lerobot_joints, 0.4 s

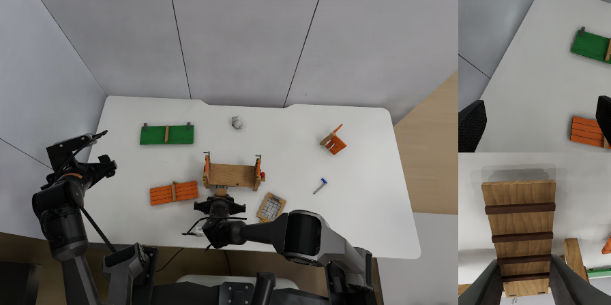R joints 78 127 -74 -58 51 -57, 216 67 46, 63 -1 -78, 2 100 1, 36. L joints 26 47 -51 0 58 1, 210 405 309, 56 27 -78, 42 -91 -1, 92. Camera -32 36 968, 42 1 -91, 4 -100 1
{"right_j1.pos": 77.7, "right_j2.pos": 127.5, "right_j3.pos": -73.8, "right_j4.pos": -58.5, "right_j5.pos": 50.8, "right_j6.pos": -57.4, "right_grip.pos": 36, "left_j1.pos": 26.3, "left_j2.pos": 46.6, "left_j3.pos": -51.2, "left_j4.pos": -0.4, "left_j5.pos": 58.1, "left_j6.pos": 0.7, "left_grip.pos": 92}

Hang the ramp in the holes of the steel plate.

{"right_j1.pos": 77.6, "right_j2.pos": 128.1, "right_j3.pos": -74.1, "right_j4.pos": -58.2, "right_j5.pos": 50.2, "right_j6.pos": -57.4, "right_grip.pos": 0, "left_j1.pos": 26.3, "left_j2.pos": 46.6, "left_j3.pos": -51.2, "left_j4.pos": -0.4, "left_j5.pos": 58.1, "left_j6.pos": 0.7, "left_grip.pos": 92}
